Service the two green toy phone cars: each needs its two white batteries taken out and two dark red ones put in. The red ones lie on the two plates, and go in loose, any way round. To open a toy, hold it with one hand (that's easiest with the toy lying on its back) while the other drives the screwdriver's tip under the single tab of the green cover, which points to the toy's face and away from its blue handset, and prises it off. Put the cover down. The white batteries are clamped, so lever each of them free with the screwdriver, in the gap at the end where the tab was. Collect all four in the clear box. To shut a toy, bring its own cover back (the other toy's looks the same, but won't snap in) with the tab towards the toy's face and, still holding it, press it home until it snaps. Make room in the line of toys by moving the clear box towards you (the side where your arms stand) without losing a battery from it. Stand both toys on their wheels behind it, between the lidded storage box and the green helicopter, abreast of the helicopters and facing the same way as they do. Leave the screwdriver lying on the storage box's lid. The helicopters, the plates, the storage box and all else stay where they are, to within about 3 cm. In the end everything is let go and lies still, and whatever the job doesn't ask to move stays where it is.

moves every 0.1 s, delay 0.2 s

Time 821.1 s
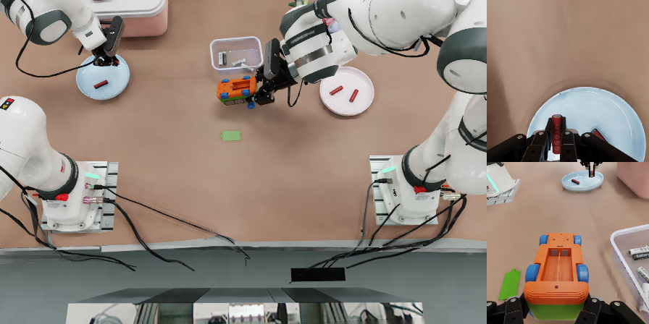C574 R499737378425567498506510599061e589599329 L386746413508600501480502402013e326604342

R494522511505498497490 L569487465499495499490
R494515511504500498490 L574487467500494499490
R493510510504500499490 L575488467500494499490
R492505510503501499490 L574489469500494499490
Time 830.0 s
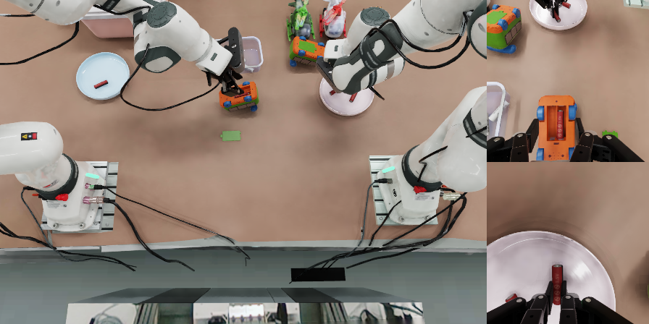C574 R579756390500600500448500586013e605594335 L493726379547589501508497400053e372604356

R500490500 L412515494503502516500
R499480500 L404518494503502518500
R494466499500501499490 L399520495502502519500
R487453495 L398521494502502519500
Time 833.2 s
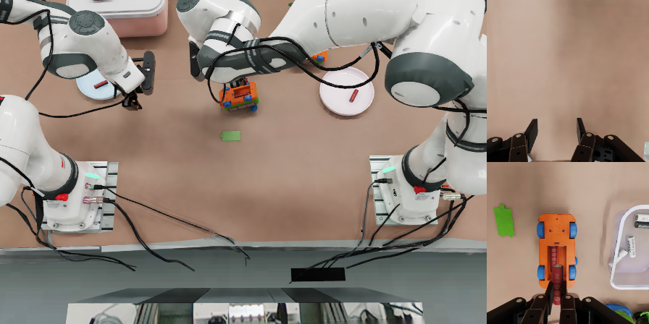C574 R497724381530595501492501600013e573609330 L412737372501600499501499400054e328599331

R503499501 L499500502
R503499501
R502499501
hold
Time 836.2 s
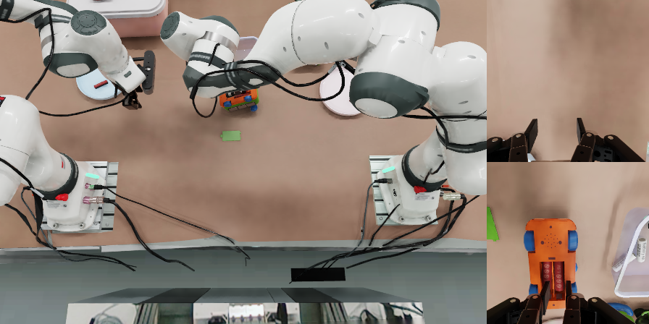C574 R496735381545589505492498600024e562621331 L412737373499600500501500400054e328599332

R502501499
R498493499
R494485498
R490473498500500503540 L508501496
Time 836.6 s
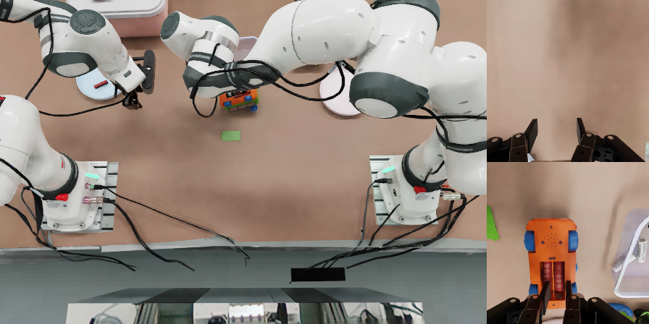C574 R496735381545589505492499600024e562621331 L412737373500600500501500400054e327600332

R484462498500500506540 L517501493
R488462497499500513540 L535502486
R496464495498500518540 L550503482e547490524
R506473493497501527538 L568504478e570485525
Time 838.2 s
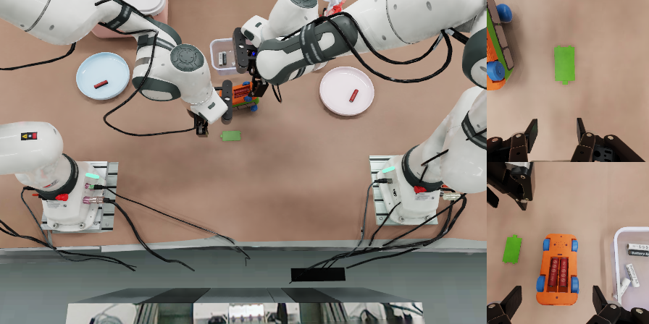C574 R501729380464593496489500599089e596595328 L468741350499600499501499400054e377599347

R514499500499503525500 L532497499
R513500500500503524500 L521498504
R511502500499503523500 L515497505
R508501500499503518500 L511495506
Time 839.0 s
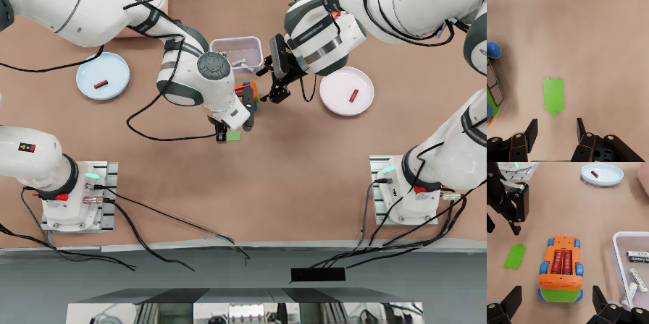C574 R507734380431572493489498599089e598595332 L480742346499600499501499400054e386604351

R499494501499504503500 L505494503
R499494501499504502500 L502496502
R499494501499504502500 L499498501
R500495501499503502500 L498499500
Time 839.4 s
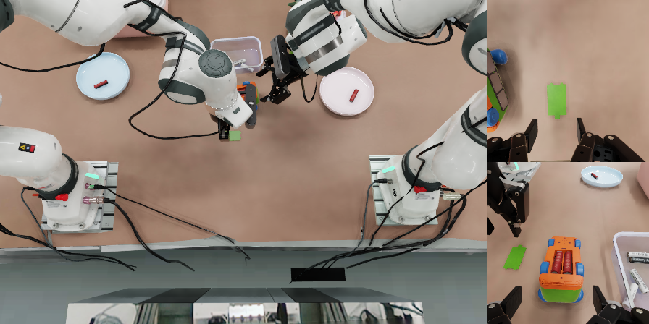C574 R507734379430571493489499599089e598596333 L482740348500600499501499400054e386604351

R500495501 L498499500
R500495500 L498499500
R501496500 L498499500
R501496500 L498499501
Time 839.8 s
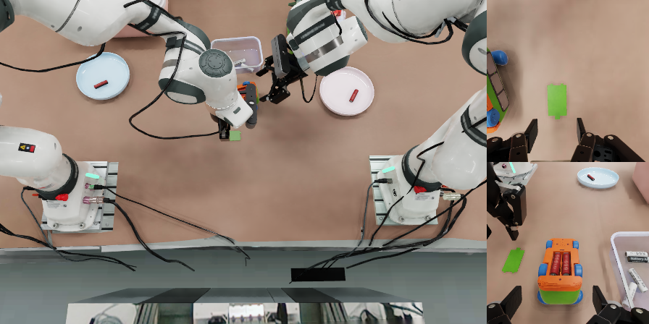C574 R507734380429570494492500600089e598596333 L482740348500600499501499400054e386604351

R501496500 L498499501
R502498499 L498499501
R502499498 L498499501
R502500498 L498499501
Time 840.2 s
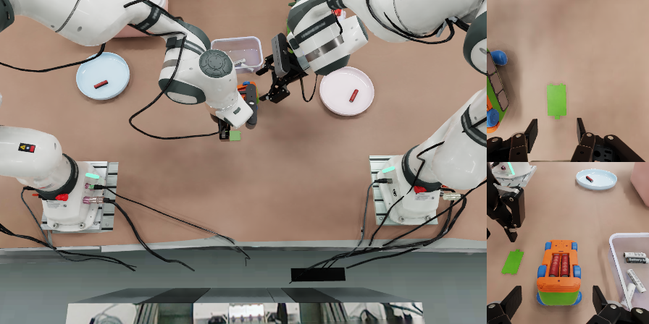C574 R507733380428569495492499600089e599595332 L482740347500600499501499400054e386604351

L498499501
L498499501
L498500501
hold
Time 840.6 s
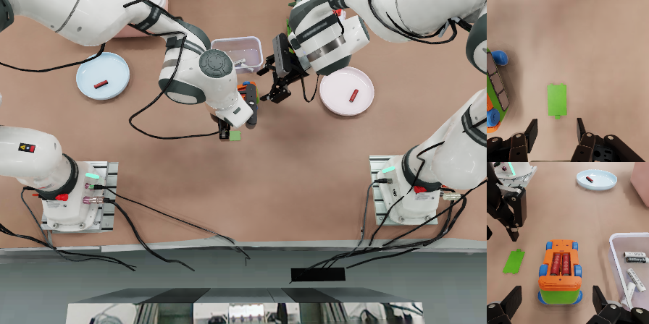C574 R507733380428569495492500600089e599595332 L482740348500600500501500400054e386604351

hold
hold
hold
hold
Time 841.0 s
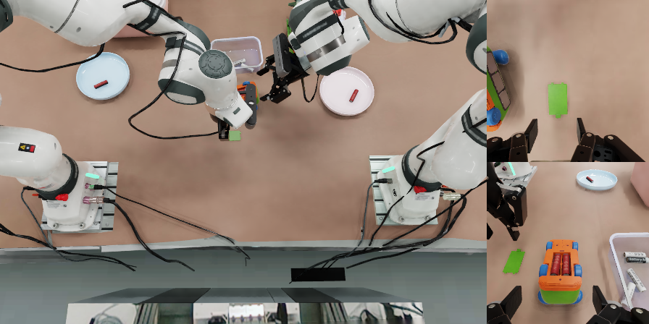C574 R507733380428569495492500600089e599595332 L482740348500600500501500400054e386603350

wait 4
R495508500
R490516500
R485526500
R481534502
R479538504 L501508499
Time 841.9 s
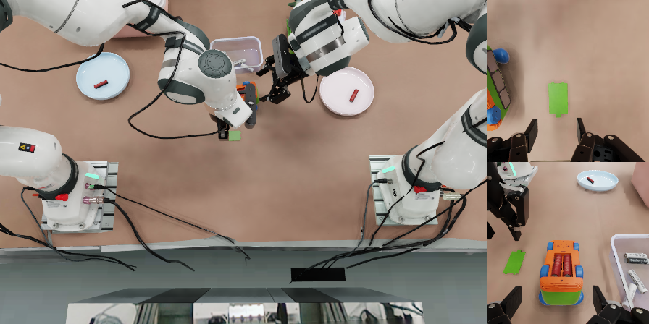C574 R507733379428569495492499600089e598595333 L482740348500600500501500400054e386603350

R478538505 L501516500
R480534505 L501528501
R482529505 L502538501
R485521504 L504540497
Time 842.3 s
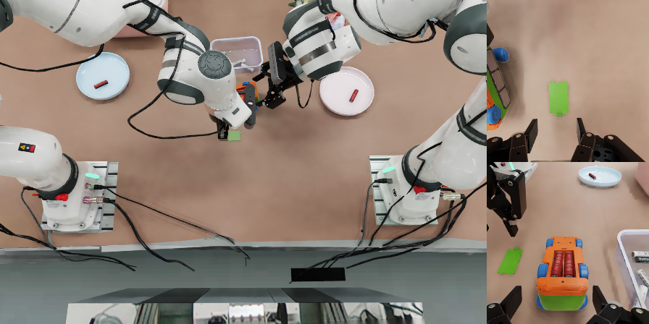C574 R504740378427568494492500600089e593599336 L481741349500600501501501400054e387604351

R488514504 L505539494496499500500
R491510503 L507534493496499500500
R493508503 L509529494496499499500
R494508502500501499460 L510525496497499499500
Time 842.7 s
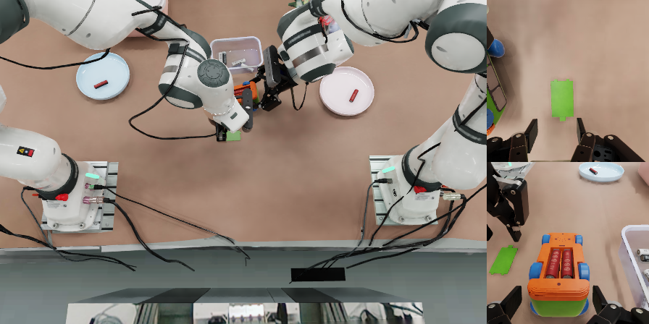C574 R501745379428569494492500600089e589602339 L479749350499600503501503400054e390607353

R494508502500501499460 L511523497
R495508502500500499460 L510520497
R497507503501500499460e489505497 L510518497
R500507503501500499460e491504496 L510516497
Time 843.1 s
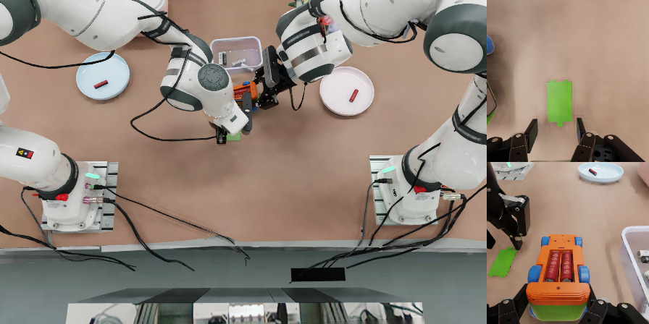C574 R500745379427568494492500600066e588602339 L479754349499600502502502400054e392609355

R502507502500500499460 L509515497
R503507501500500499460 L509515497
R503507501 L509516497
R503508501 L509516496
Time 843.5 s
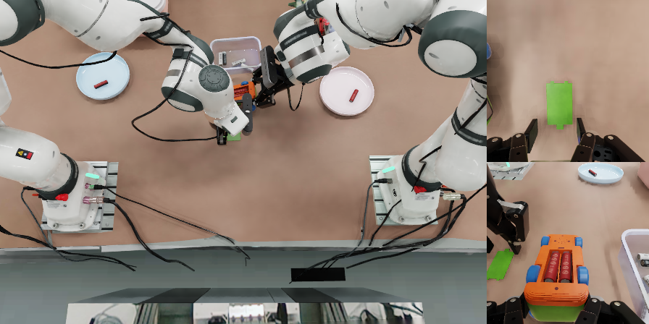C574 R499745379427568495492499600061e586603338 L479755349499600502502502400054e393610356

R503510501 L509516496
R503510500 L509515496
R504510500 L509514497
R504510500 L509514497
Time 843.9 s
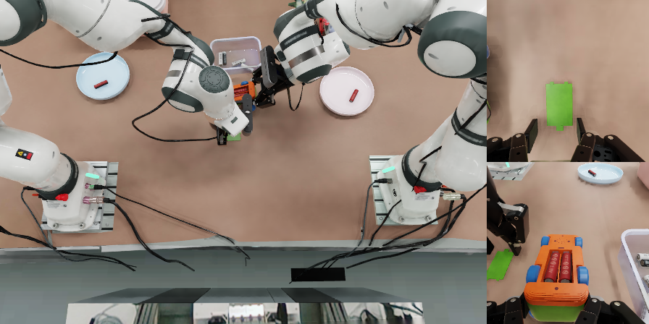C574 R499745379427568495492499600061e586603338 L479756349500600502502502400054e393611356

R504510500 L508513497
R504510500 L507512496
R504509500 L505510496
R504509500 L503506498
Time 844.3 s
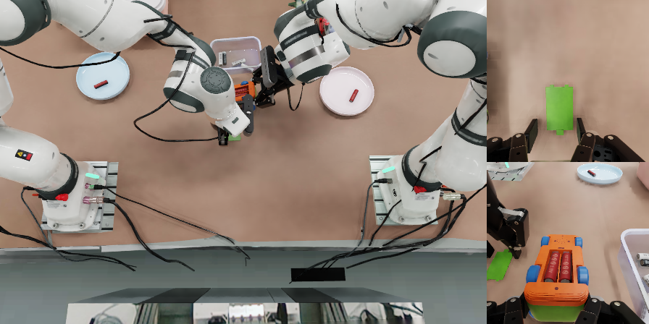C574 R498745379427568495492499600061e586603338 L480757349500600501502501400054e394612357

R500500500500500500490 L500500500500500500500
L500500500
hold
hold
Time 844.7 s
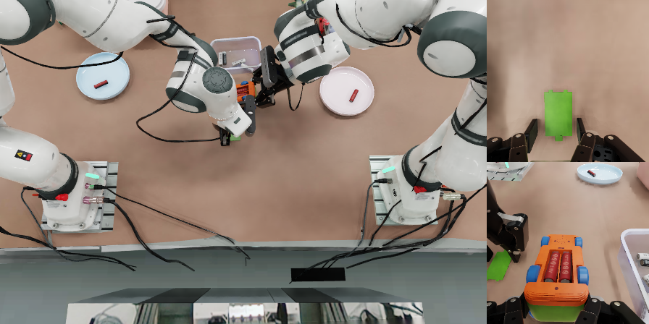C574 R498745379427568495492499600061e586603338 L482758349500600500502500400054e395613358

hold
hold
L498500500
L498500500500500500460
L498500500500500500460
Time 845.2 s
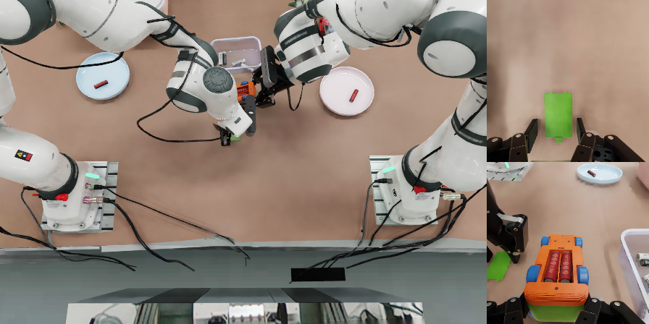C574 R498745379427568495492499600061e586603338 L482758349500600500502500400054e395614358

L497498500500500500460
L500500500500500500465
L500500500500500500466
L500500500500500500466
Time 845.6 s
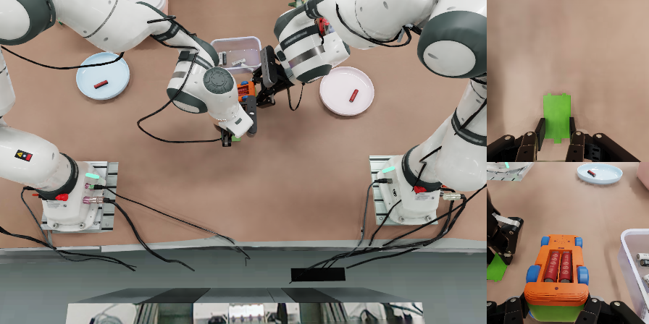C574 R498745379427568495492499600061e586603338 L483757348501600500502500400034e395614358

L500500500500500500466
L500490500
L500480500
L500462500
L498446502
L494438513501500499490
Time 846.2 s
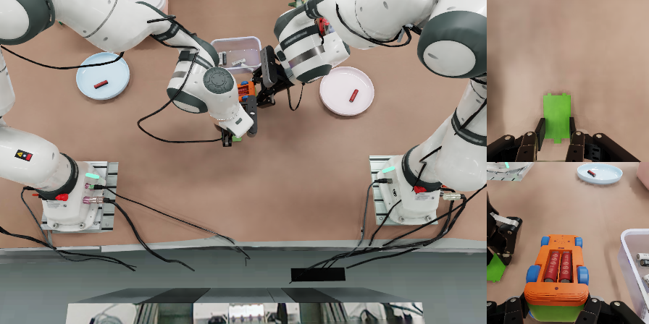C574 R498745379427568495492499600061e586603338 L484756348502600500502500400034e394613358

L490437524503500498490
L487446538505500495490
L483458546505500494490e466467469
L483466554504499491490
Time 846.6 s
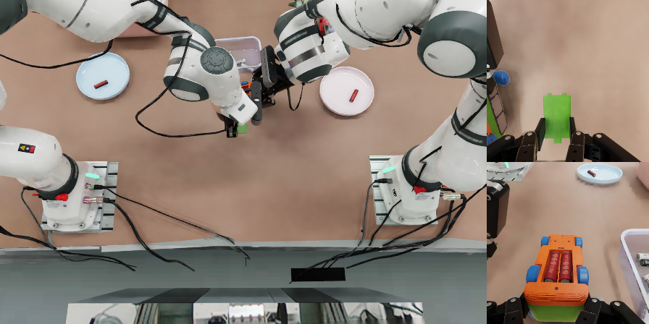C574 R498745379427568495492499600061e586603338 L489740351508600498503497400034e386608357

L487469558504498488490
L488473553503498488490
L490476546503499490490
L492489530502500493490
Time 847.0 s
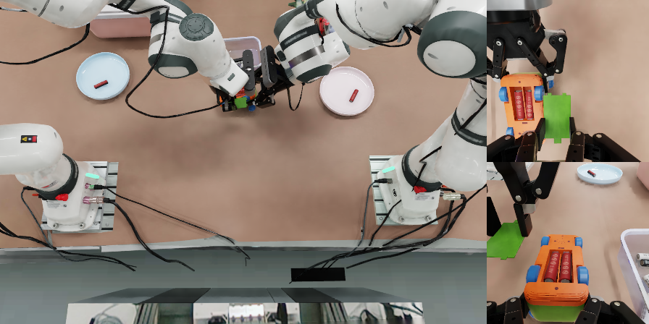C574 R498745379427568495492499600061e586603338 L488730368520598501505500400034e377603354

L496500517502500496490
L499509504
L501515498
L501515497
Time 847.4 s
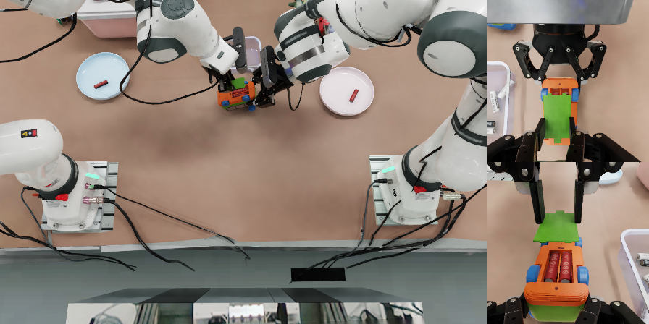C574 R498745379427568495492499600061e586603338 L488727380528596503508501400034e372603355

L502512498
L502509499
L503507501
L503504502
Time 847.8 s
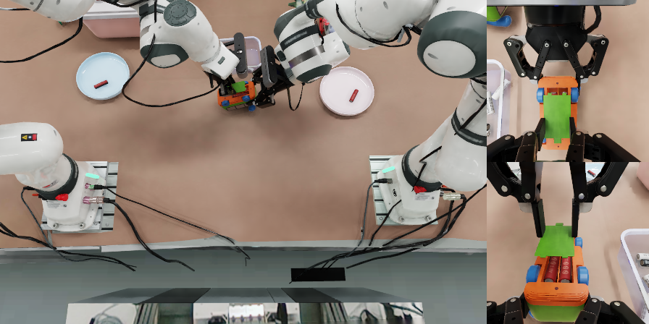C574 R498745379427568495492499600061e586603338 L488731379528596504507502400034e375604356

L503501502
L503499502
L502498502
L502498502
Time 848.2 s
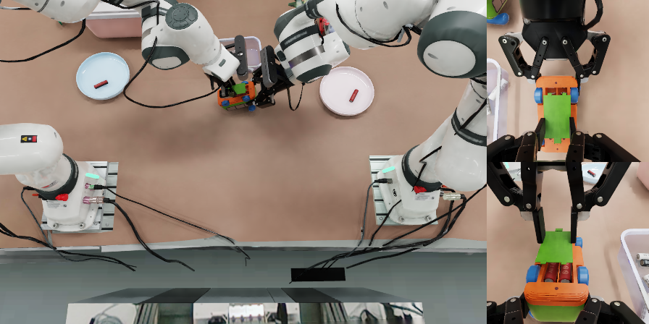C574 R498745379427568495492499600061e586603338 L488733379528596503507502400034e376605356

L501498501
L501498501
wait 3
L501501501500500499490
L503503501
L504505501
L504506501
L504506500
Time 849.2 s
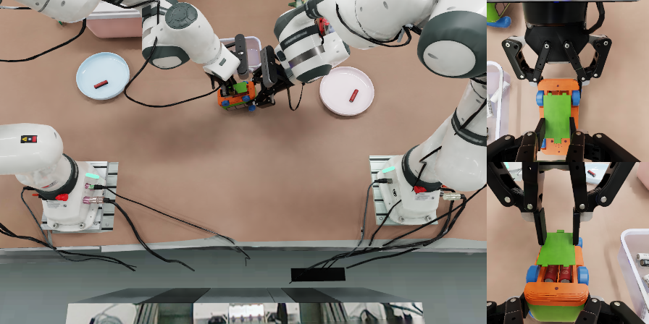C574 R498745379427568495492499600061e586603338 L489733379529596504507502400034e377605357

L504506500
L503506500
L503506500
L502504500
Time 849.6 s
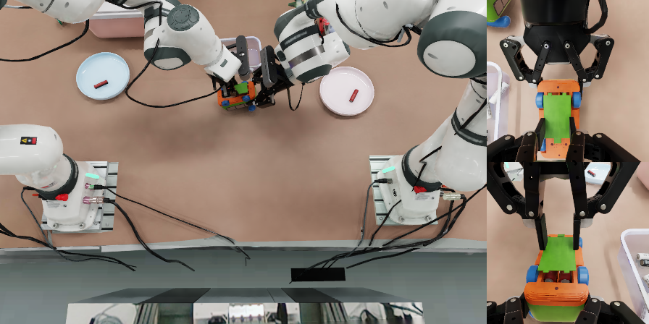C574 R498745379427568495492499600061e586603338 L490734380529596504507503400034e378606357

L502503500
L501502500
hold
hold
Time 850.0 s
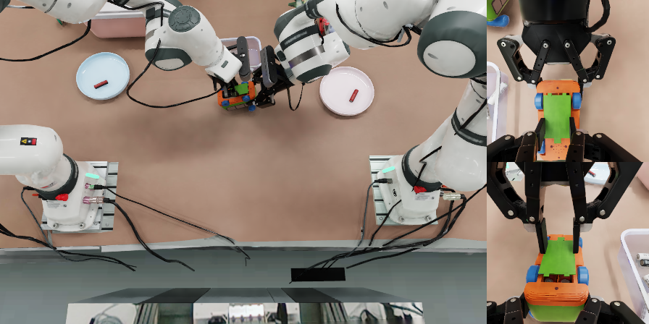C574 R498745379427568495492499600061e586603338 L490735380529596504507502400034e378607358

L502502499
L502503499
L502503499
L502504500
L502504500
L502504500
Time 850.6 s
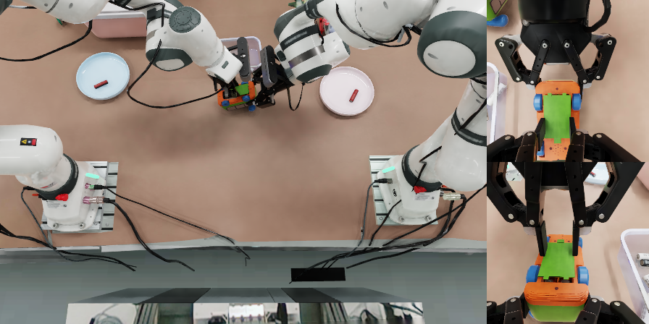C574 R498745379427568495492499600061e586603338 L491736379529596504507502400034e379607358

L502504500
L502505501
L502505501
L502505502
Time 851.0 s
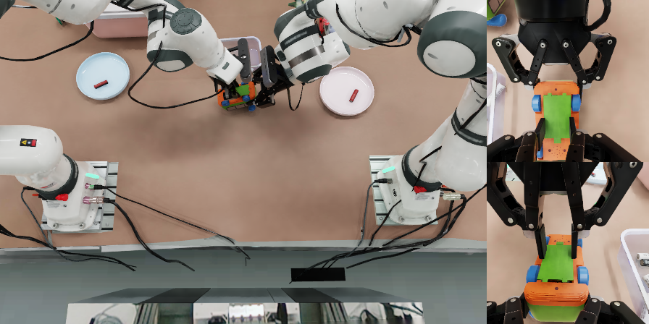C574 R498745379427568495493499600061e586603338 L491737379529596504507502400034e380608359

L502505503
L502505503
L502505503
L502504503
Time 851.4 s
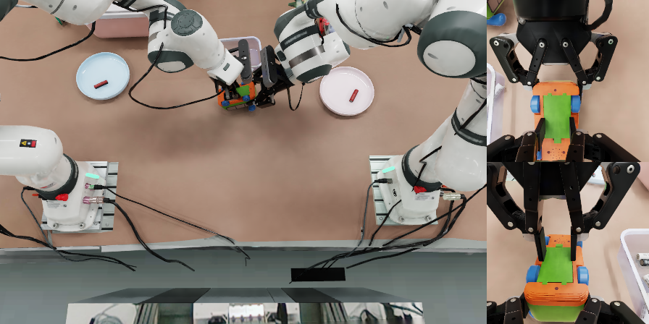C574 R498745380427568495493499600061e586603338 L491738379529596504507502400034e380608359

L502504503
L502503503
L502503502
L502503502
L502503502
L502503502
L502503502
L502503502
L502503502
L502503502
L502503502
L502503502
L502503502
L502503502500500500518
L502503502500500500518
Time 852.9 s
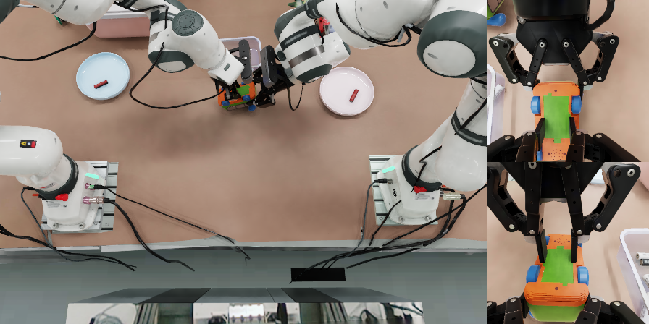C574 R499745380427568495493499600061e586603338 L491739379529596504507502400034e381608359

L502503502499500500518
L502503501499500500510
L501502498
L499502497
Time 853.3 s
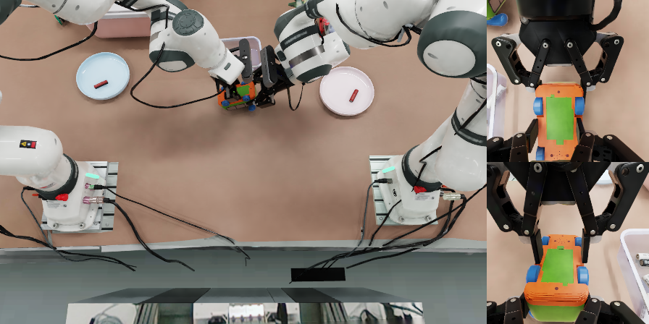C574 R499745380427568495492499600061e586603338 L492739381529596504507502400053e381609360

L499502497
L499502497
L499502497
L499502497
L499502497
L497495497
L495488497
L492480496
L488472497
L485473497
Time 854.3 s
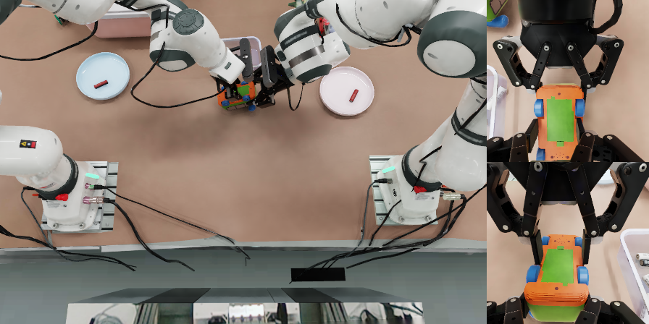C574 R498745380427568495492499600061e586603338 L493738381530595504507502400052e380609360

L481478497
L480486496501501503500
L480492494501501504500
L480495494502501505500
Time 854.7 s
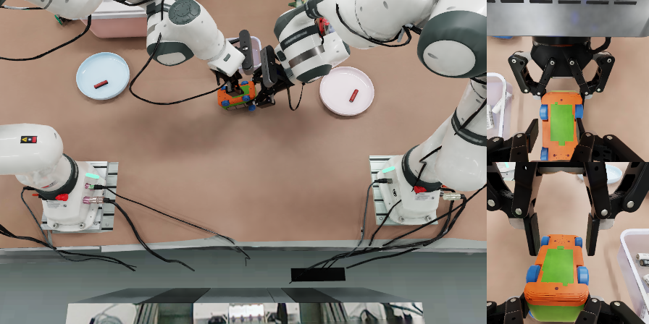C574 R498745380427568495492499600061e586603338 L494731381533594503508500400052e377608360

L482496495502501505500
L482496496502501505500
L482495496502501504500
L484494499503500504500
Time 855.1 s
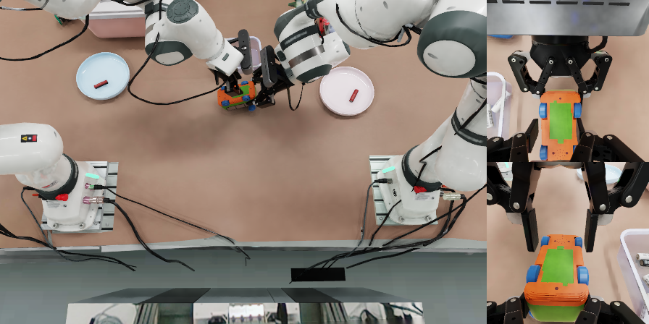C574 R498745380427568495492499600061e586603338 L493731380533594502507499400052e375607360

L487494502504500503500
L492494505504500502500
L497494505503500501500
L500496503
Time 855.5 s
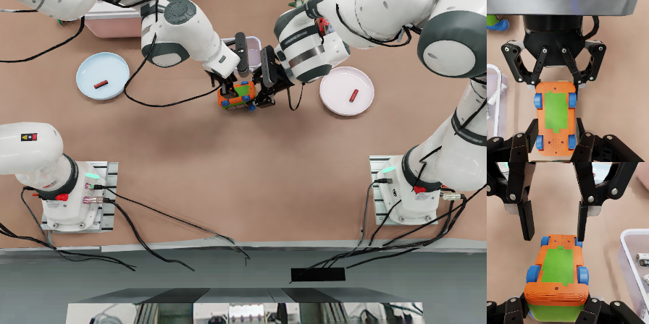C574 R498745380427568495492499600061e586603338 L489731379530595502506500400052e375605357

L502499502
L502501500
L503502499
L503502499
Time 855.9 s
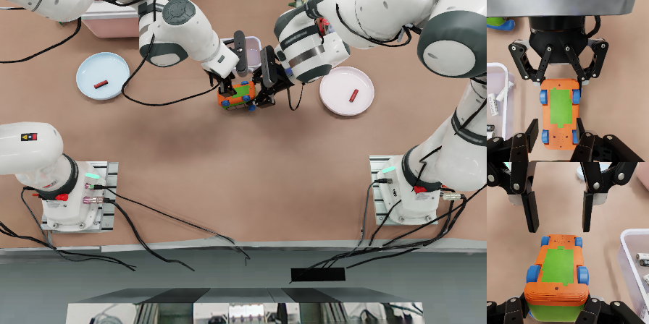C574 R498745380427568495492499600061e586603338 L488729380529596505506503400052e375603354

L503502499
L503502499
L503502499
L503502499
L503502499
L503502499
L503501500
L503500501
L503499502
L502499503
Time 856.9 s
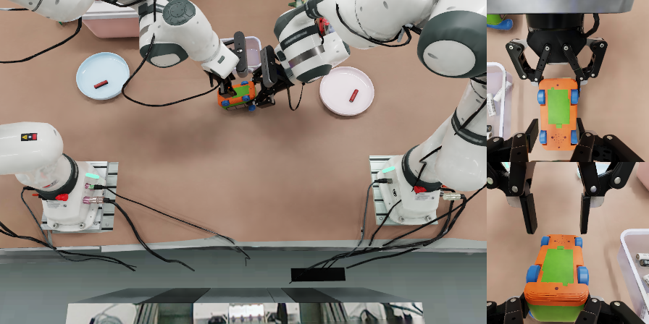C574 R498745380427568495492499600061e586603338 L488730379529596504506502400052e375604355

L502499503
L501499502
hold
hold
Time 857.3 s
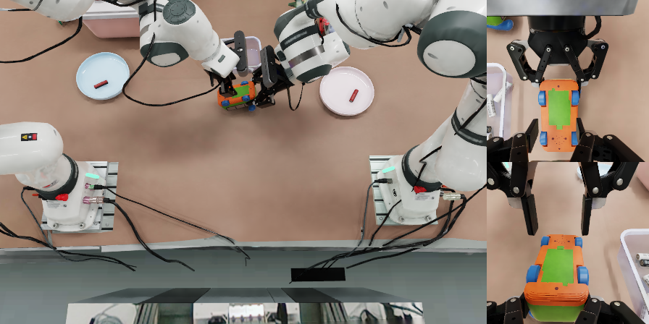C574 R498745380427568495492499600061e586603338 L489730380529596503507502400052e375604356

hold
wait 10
R500490500 L498490499501500500537
R500480500 L495480499502499500537
R503464502494501499490 L497468499509498499535
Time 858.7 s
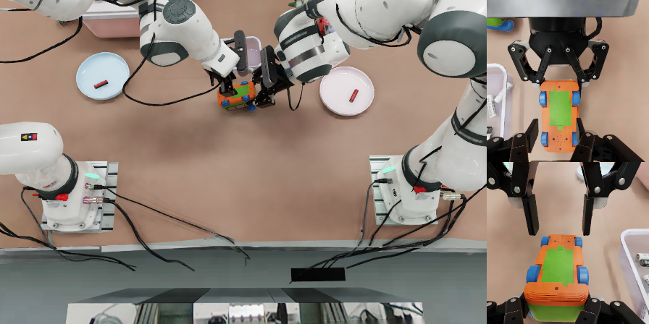C574 R498745380427568495492499600061e586603338 L489730380529596503506502400053e375604355

R505447505490502499490 L497461501517496499523
R508439512481506499490 L497455501528492498510
R513435519475509500490 L498451501538489498500
R518437523468511501490 L498448501544487498500
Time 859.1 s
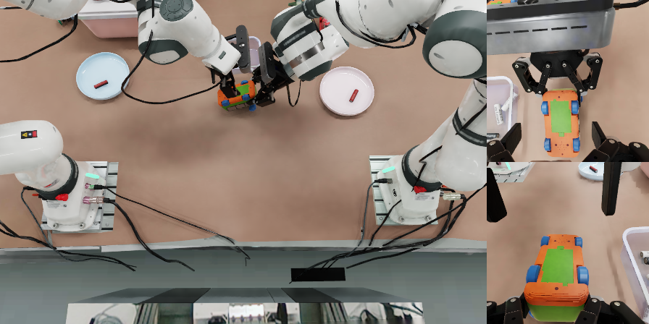C574 R499741379430571490493508599061e589601337 L493722379534594508506507400089e374601350

R517453519475508502490 L496454504536489498500
R519457520473508501490 L499446506537489496500
R517457519469509499490 L498445512540488495500
R516452522463510498490 L500443513543487494500
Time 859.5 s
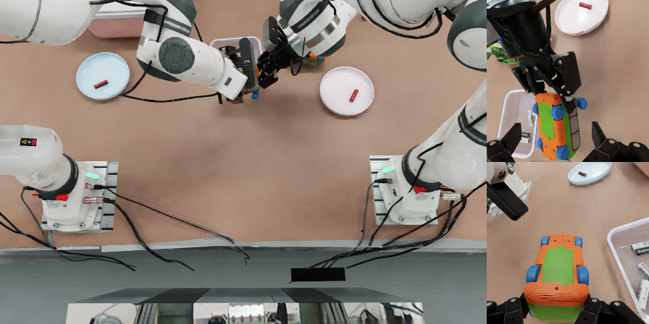C574 R502729384430568477503535593061e597597337 L497710376535584541514539409089e381592328

R515447528461511498490 L506441508542487493500
R516447531460511498490 L510440505540489492500
R517450532460511498490 L512448510535491493500
R517455532460510497490 L513458517530492493500
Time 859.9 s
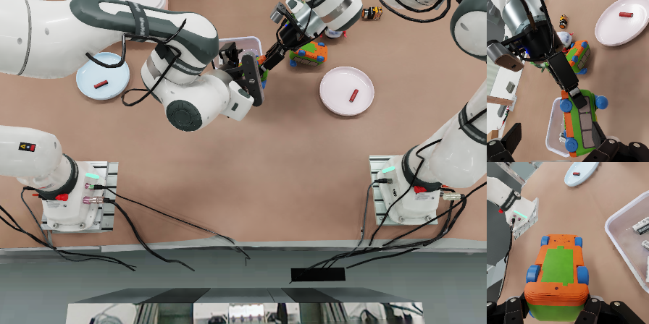C574 R507718387429558460515567572061e600597340 L498696378532559575524571434089e383590315

R517457532459510496490 L514481529518494495500
R517458532459509496490 L516502539508495496500
R518457532460509496490 L513515540501496498500
R518456532460509497490 L509518536498496499500
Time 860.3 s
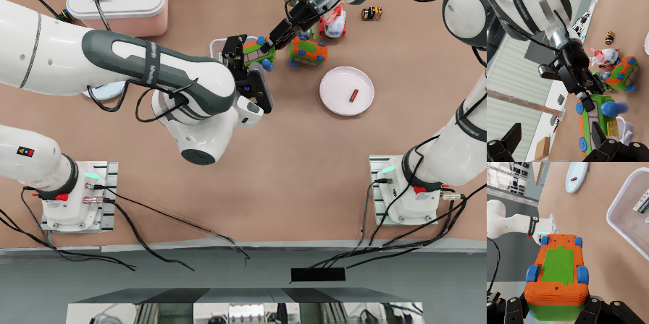C574 R512706394425541448525590535061e601600347 L502680381530527591531588463089e385591319

R516456531463509498490 L506513521498497499500
R513456531466509499490 L504505509
R510459528472509500490 L503497502
R508462525476508501490 L501494500
